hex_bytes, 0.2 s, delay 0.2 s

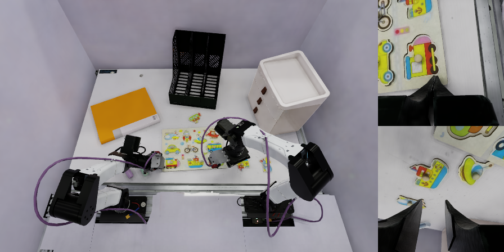R 208 886 357, 4 100 -4, -41 5 91, 31. L -133 932 331, 85 52 4, -4 14 -99, 0. Camera 957, -2 86 51, 100 2 0

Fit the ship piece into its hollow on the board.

7FE7C289280C7FF7DCACD8008008007F78007F3FFF
